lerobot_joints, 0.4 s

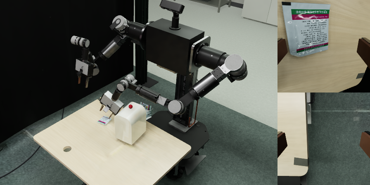R joints 133 -65 -88 -115 37 141 16, 407 -464 149, 25 3 -97, -1 -100 -3, 74. L joints -136 -116 165 -63 -40 70 -90, 464 -175 73, 6 -47 -88, 18 -86 47, 72. Camera 1504 1044 1321, -62 -55 -56, -67 75 0
{"right_j1.pos": 133.2, "right_j2.pos": -64.8, "right_j3.pos": -87.5, "right_j4.pos": -115.3, "right_j5.pos": 37.4, "right_j6.pos": 141.3, "right_j7.pos": 16.4, "right_grip.pos": 100, "left_j1.pos": -136.2, "left_j2.pos": -116.0, "left_j3.pos": 165.2, "left_j4.pos": -62.5, "left_j5.pos": -40.4, "left_j6.pos": 69.8, "left_j7.pos": -90.3, "left_grip.pos": 97}

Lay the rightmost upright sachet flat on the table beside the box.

{"right_j1.pos": 133.2, "right_j2.pos": -64.8, "right_j3.pos": -87.5, "right_j4.pos": -115.3, "right_j5.pos": 37.4, "right_j6.pos": 141.3, "right_j7.pos": 16.4, "right_grip.pos": 100, "left_j1.pos": -140.2, "left_j2.pos": -116.8, "left_j3.pos": 162.1, "left_j4.pos": -66.2, "left_j5.pos": -42.2, "left_j6.pos": 75.5, "left_j7.pos": -92.0, "left_grip.pos": 98}
